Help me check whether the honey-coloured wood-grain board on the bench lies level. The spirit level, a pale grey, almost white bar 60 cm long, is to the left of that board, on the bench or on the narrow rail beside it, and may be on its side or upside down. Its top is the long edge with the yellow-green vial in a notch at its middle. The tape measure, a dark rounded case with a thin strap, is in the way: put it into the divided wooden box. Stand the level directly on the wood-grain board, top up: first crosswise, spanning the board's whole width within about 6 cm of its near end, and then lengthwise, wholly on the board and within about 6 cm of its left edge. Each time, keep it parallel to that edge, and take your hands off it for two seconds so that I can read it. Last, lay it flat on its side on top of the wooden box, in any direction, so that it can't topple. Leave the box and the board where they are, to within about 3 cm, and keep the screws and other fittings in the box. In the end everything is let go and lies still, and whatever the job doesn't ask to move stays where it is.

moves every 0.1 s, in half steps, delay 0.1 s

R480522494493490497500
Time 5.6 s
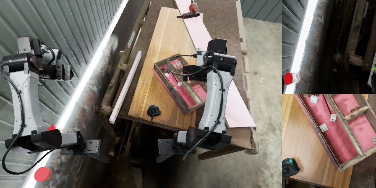C561 R568648356500590544600501498098 L412646358501588548600499499098

R459544487489480496500
R463538487491482496500
R461532485493478493500
R456534482494474491500
R449544479492470491500
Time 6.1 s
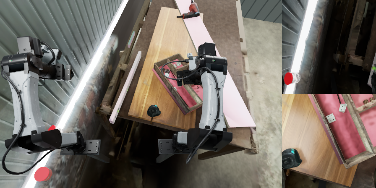C561 R561657353497594535600500509098 L412646358501588548600499499098

R449550479490470490500
R449552479490470490500
R450552481490470490500
R449550479488470492500
R445550480488468492500
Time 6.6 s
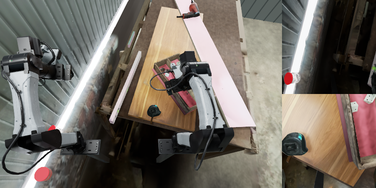C561 R549669349494597524595498530098 L412646358501588548600499499098

R452544483490472492500
R448548483488470490500
R444552482484468491500
R450546485484472491500
R452548485486472492500
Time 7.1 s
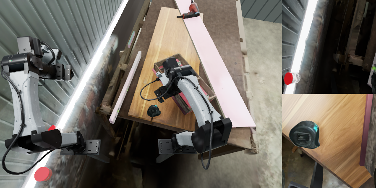C561 R537679344495599512587498550098 L412646358501588548600499499098

R450550485486472492500
R450550483486472492500
R463552487489478494500
R474546491493484495500
R482542491495488497500
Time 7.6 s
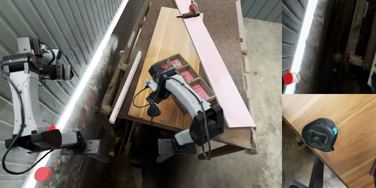C561 R529688341498600503578500563098 L412646358501588548600499499098

R484536493495488497500
R488530492495490497500
R489524494496492499500
R491522496498492498500
R491520496498492498500
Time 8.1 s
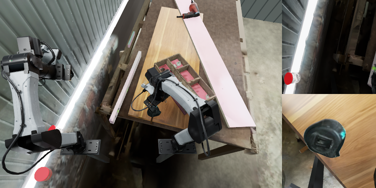C561 R526695340499600500574501567098 L412646358501588548600499499098

R491522496498492498500
R491522496498492498500
R493516495498494498500
R495510495498494498500
R495506497
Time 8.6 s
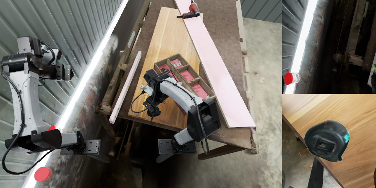C561 R525698340500600498573501568098 L412646358501588548600499499098

R496506499
R496506499
R496506499
R498504498
hold
hold
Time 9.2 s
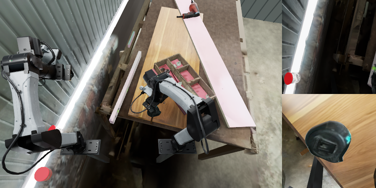C561 R525699339500600498572501570098 L412646358501588548600499499098

hold
hold
R503524493498500498500
R506550489495500497500
R506568489493500495500
R505566493
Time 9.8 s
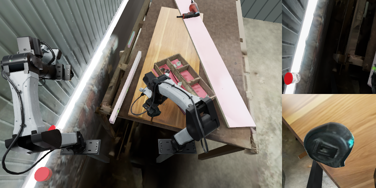C561 R525704339501600497571502570098 L412646358501588548600499499098

R503556495
R503532495
R500526500500500500500
R497524507
R499526504502500502500
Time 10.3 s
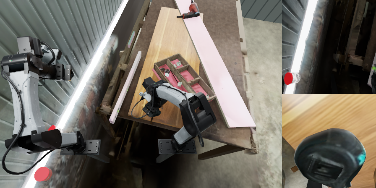C561 R525714339501600496571502570098 L412646358501588548600499499098

R500524500
R500518500
R498516502
R498516502502500502500
R499516504
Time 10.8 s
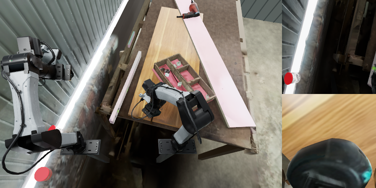C561 R524719339500600498571501571098 L412646358501588548600499499098

R500514500
R500508500
hold
hold
hold
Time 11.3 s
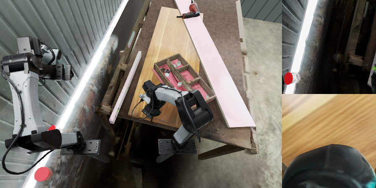C561 R524721340500600498571501571098 L412646358501588548600499499098

R500500502500502500460
R500500502500502500460
R500500502500502500460
R500500502500500500460
R500500502500500500460
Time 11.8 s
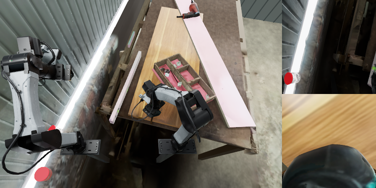C561 R524721340500600498571501571084 L412646358501588548600499499098

R500482502
R500464502
R499434504
R491406516507502505490
R483390530516502509490
R493388538518514511490
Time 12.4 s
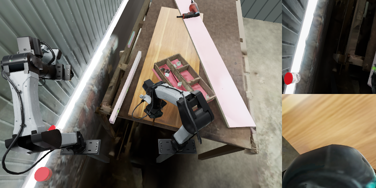C561 R526715336504600491571503571084 L412646358501588548600499499098

R509394537516526507490
R523416536513540506490
R532434539515550505490
R537448536515554505490
R541454533515554503490
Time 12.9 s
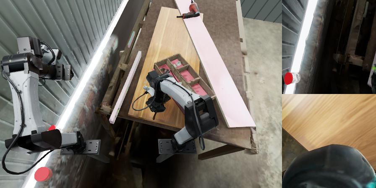C561 R530703340502600493582502557084 L412646358501588548600499499098

R541456533515556503490
R541458533515556503490
R543458533515556503490
R545456534515556503490
R545454534514556501490
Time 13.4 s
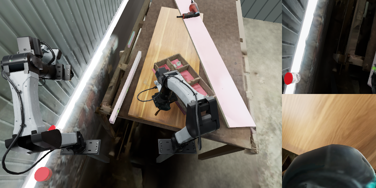C561 R538702343501600493596501530084 L412646358501588548600499499098

R545454534514556501490
R547456534514554501490 L522516510498502500500
R547458532514554499490 L545534522496506501500
R535462526512540500490 L543532520
R531464525510536500490 L543534522496502501469
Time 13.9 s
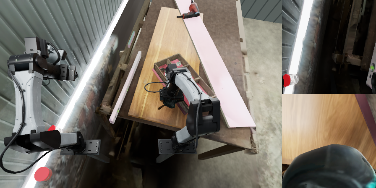C561 R548699347500600495600500494084 L417650360503588546600499495098

R533464526510536500490 L548538528496500501469
R538464527510538500490 L557546532496502501486
R538466527508538500490 L559552532494502501500
R539470525508538499490 L559550530494500501500
R538470527508538499490 L559550530494500501500
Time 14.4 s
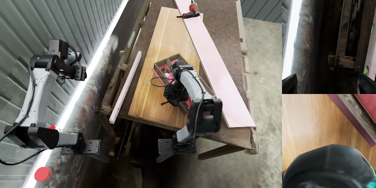C561 R554697350500600496596499473084 L429659365506590543599499489068

R540472527508540499490 L557550532494500501500
R542472527508540499490 L557550532494502503500
R541474525508540499490 L559550532496502503500
R541474525508540499490 L561550531496502503500
R541474525508540499490 L563548531494502501500
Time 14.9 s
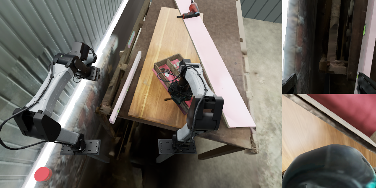C561 R561696353499600497587499451084 L442670372507592539599500484068

R541474525508540499490 L563548531494504501500
R541476523508540499490 L563544533496504501500
R541476523506540499490 L566538536498504500500
R541478523506538499490 L568532538498504500500
R541478525508540499490 L572526546500504500500
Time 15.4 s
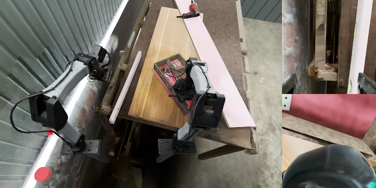C561 R568696356499600497574499433084 L455683377507595531598500479068

R541478525508540499490 L574520549504506499500
R542478527508540499490 L574520549504506497500
R542480527508540499490 L574524545502506498500
R541482525508540499490 L572528546502506498500
R539482523508538499490 L569528542504506497500
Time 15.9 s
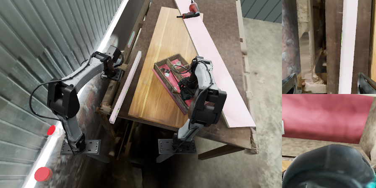C561 R575697358498600496557498418084 L468692384507596527596500473068

R530480521508530499490 L553516533504504497500
R526484521510526498490 L542514527
R526486521510522498490 L533512524506500497500
R526488521510522498490 L531516523506500497500
R524488520508520499490 L528516519
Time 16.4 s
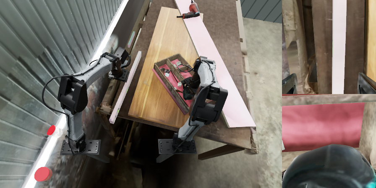C561 R579698359498600496544497410084 L476699387508597525596500471068

R522486520510516498490 L526510520506502497500
R520484519510514498490 L523508516
R520482519510514498490 L521508514
R519484517508514499490 L521508514
R520484519508514499490 L521510512
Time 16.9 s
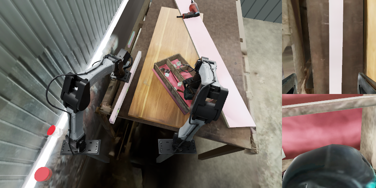C561 R581700360498600496537497407084 L478703389508596525595500470068

R520484521510512498490 L520510510
R518480521510510498490 L518504509
R516478519510508498490 L516500507
R514476518510506498490 L514498508
R513476516510506498490 L512498508
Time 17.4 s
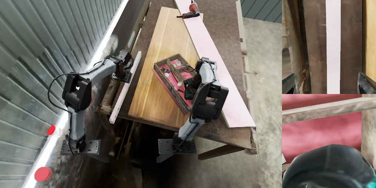C561 R582701360498600495534496406084 L479705390509596525595499470068

R513476516510506498490 L512498508
R513476516510506498490 L512498508
R508480513508504499490 L509498506
R503486507506502499490 L507496507
R501490504 L505492507
R500492502 L503492507
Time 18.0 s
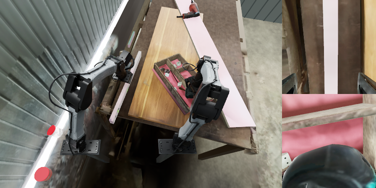C561 R584699362499600498532499405084 L480705390509596526595499470068

R500492502 L501496504
R500494500
R500494500
R500494500
R500494500
R500494500
hold
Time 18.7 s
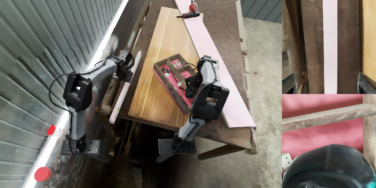C561 R584698362499600499532500405084 L481705391509596527595499470068

hold
hold
hold
R499522494497502505490 L497528493494502501500
R500542490496506509490 L495556487493502503500
R498566488493506507490 L493580483491502504500
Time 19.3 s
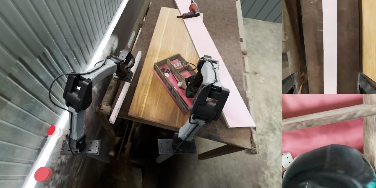C561 R584698363499600501531501405084 L481705391510595528595499470068

R492584479489504508490 L492590479489500504500
R487590476485500509490 L495578483491500504500
R487574476485500507490 L495550485494500503500
R490570478485500507490 L498540488
R490566481487500507490 L498538490498502500500
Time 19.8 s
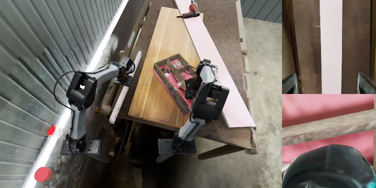C561 R585706364498600504529504404084 L481718391509596526595500470068

R491566483489500506490 L498540490
R490564478487500507490 L493542487
R492560477487500505490 L496536489
R492558477487500505490 L496532491496500501500
R492558477487500505490 L496532491
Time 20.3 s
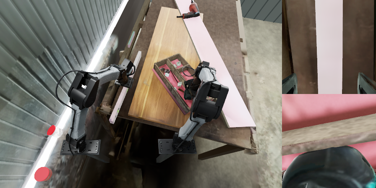C561 R585710365498600506529507405084 L482723391510596528595499470068

R492558477487500505490 L496532489
R492556477485500505490 L495530487
R493550475485500505490 L493524487
R493546475484500503490 L493518487
R493542475486500503490 L495514487
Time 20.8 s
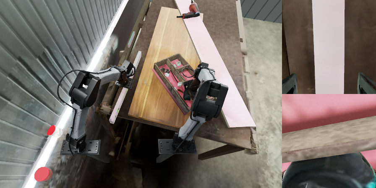C561 R585713366497600507529507405084 L482725392510596528595499470068

R493542475486500503490 L495514487
R493542475486500503490 L493514487
R494534477486500503490 L496512489
R497518486492500501490 L499506494
R501506494 L501504496
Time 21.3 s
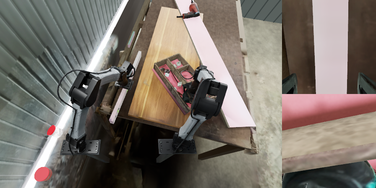C561 R584717363496600502529503404084 L481727390509596526595499470068

hold
hold
hold
hold
hold
R500500500500500500514 L500500500500500500460
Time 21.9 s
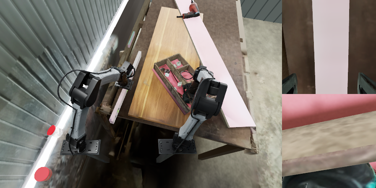C561 R584718363496600501529502404084 L481727390509596526595499470068

R500500500500500500513 L500500500502500500460
R500500500500500500511 L500500500502500500460
L500498500500500500471
L498498500500500500478
L498496502500500500478
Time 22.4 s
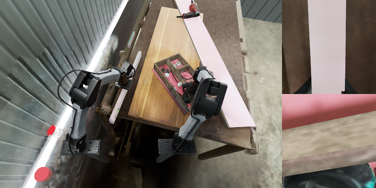C561 R584718363496600501529502404096 L481728390509596526595499470023

L498496502500500500478
R503480506504500499500 L504478509506500497490
R505460513506500497500 L510460519509500494490
R505426515507500497500 L513430526515500491490
R508392523509500496500 L519400535520500488490
R508360523511500496500 L518364533520500488490
R505344515511500496500 L516328532520500488490
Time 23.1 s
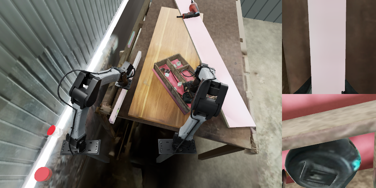C561 R584710361494600496529498404096 L481727390509596525595499470023

R505386517511500496500 L519340537524500485490
R506434519515500495500 L527362546529500482490
R490446514516496501500 L531360533525498469490
R473428507522490508500 L531350512515498459490
R474430511522492508500 L527358513515498461490
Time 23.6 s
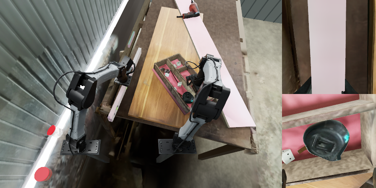C561 R584695361494600497529499404096 L482716389510597524595497470023

R459428518535486514500 L532358510513496453490
R440438517539480521500 L529364505510494445490
R421444511544476528481 L529372494505492438490
R411454505545472532481 L529378482502494435490
R405462502543472535490 L532384476498494435490
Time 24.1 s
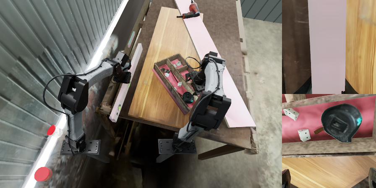C561 R577685362486598516535520408082 L486704385532593521593474475023

R401462502542470537500 L533388469496496434490
R395458504542468537500 L535386469497498431490
R393454504544468537500 L534382467497498431490
R389448503544468537500 L534378463497498431490
R388444501544468537500 L533374461497500429490
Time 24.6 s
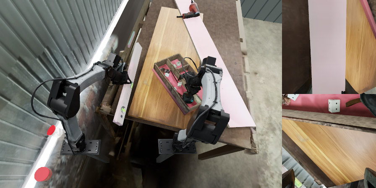C561 R562680363466586537540549423077 L490697379558579516581443485023

R390442498542468539500 L533372459497500429490
R393440494540468539500 L530372456497502429490
R398440489538468540500 L528372452495502430490
R403438484538468540500 L525370448495502432490
R408436479538468540500 L523372447493504432490
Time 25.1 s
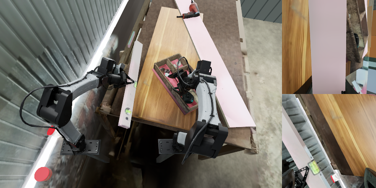C561 R546671365445566551540575447077 L495687373582554518556417493023

R412436474536466540500 L520372445494504434490
R413438470534466538500 L519378441492506436490
R416440465532464539500 L515384438490506439490
R410442466532464539500 L516390436489506439490
R411446468527464536500 L516398436487508443490
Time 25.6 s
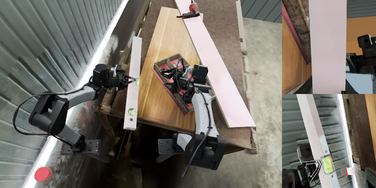C561 R533661364427538557532592479077 L499673367596519522520402496023

R429464467511470528500 L511416451488508459490
R438480475500478522500 L505428464490506469490
R442486484501484516500 L501432475499502474490
R445488488501486514500 L503430481508502476490
R456496492496490511500 L503436485508500480490
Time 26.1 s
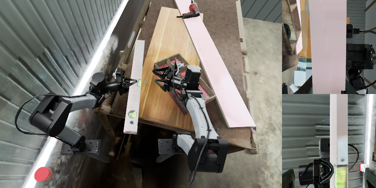C561 R522654363416521551521598496077 L501666360598500519499400506023

R465500496495492507500 L502444489509498482490
R469502498495494505500 L500448492511496484490
R471504499499494504500 L499450496511496484490
R471502499499494504500 L498452498512496486490
R473504499499494504500 L500454498512494486490
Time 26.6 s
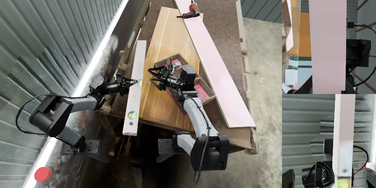C561 R515653363414516548517599498077 L502662357598492518490401509023

R473504499498494502500 L500456498512494488490
R479504496 L500458500514494489490
R485504495 L496458503514494489490
R489500494 L496458503517494491490
R488500492 L496458503515496491490
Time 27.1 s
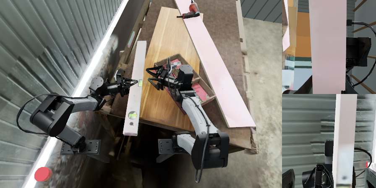C561 R513654364413515547516599498077 L502661356598490519488401510023

R488500492 L496458503517496491490
R488500492 L496460503515496493490
R491500494 L498468502511496494490
R493500495 L498472502509498496490
R497500496 L500474500509500496490
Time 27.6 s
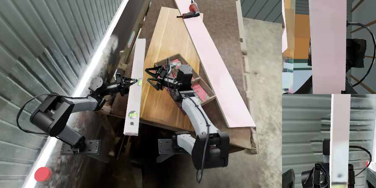C561 R512653364413515546516599498077 L502660357597488520486401507023

L500474498509500496490
L500478500507500497490
L500482500507500497490
L500490500
hold
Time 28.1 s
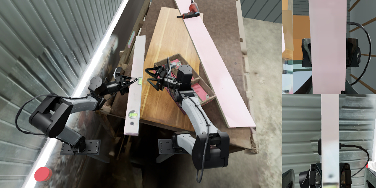C561 R512653363413515546516599498077 L502657357597485520484401504023

hold
hold
R480504512
R465508521498500502500
R464512525
